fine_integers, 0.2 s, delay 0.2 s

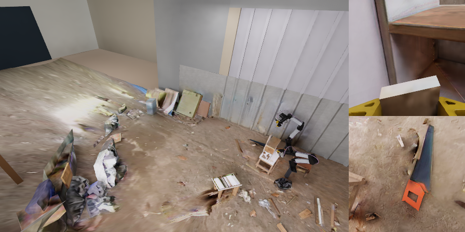R 275 -314 305, 46 -1 -89, -2 -100 0, 94. L 213 122 74, 74 -33 -58, 52 -26 81, 37. Camera 1019 2453 2089, 32 -75 -58, -92 -39 0
27457,-31356,30491,30471,-238,7437,9427,21318,12220,7394,19172,12169,6489,3743

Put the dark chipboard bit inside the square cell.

27447,-31352,30500,30471,-233,7440,9440,22247,10943,8271,18013,12371,6988,0
